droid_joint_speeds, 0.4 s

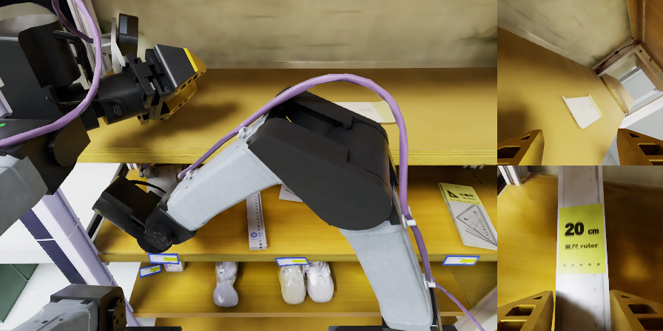R joints 71 119 72 -7 47 44, 264 177 57, 83 15 -55, 18 -98 2, 34. L joints -3 43 43 -1 50 -50, 247 89 350, 60 -80 -1, -50 -39 77, 45. Camera -155 6 526, 76 1 -65, 0 -100 -1

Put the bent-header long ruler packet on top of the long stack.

[-0.02, 0.05, 0.05, -0.11, -0.08, 0.06, 0.79, 0.00, 0.00, 0.00, 0.00, 0.00, 0.00, 0.51]
